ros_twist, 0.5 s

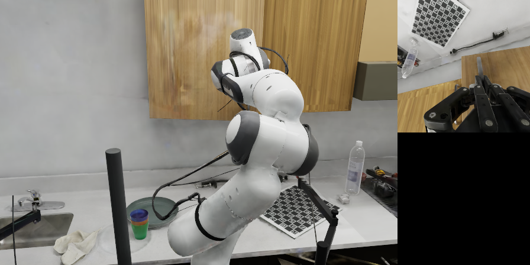R 408 -338 583, 48 -39 -79, 63 77 0, 9. Camera -786 341 907, 88 -35 -32, -36 -93 0

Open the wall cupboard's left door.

twist: {linear: {x: -0.082, y: 0.069, z: 0.000}, angular: {x: 0.02, y: 0.01, z: -0.04}}
gripper: {position: 0.000}
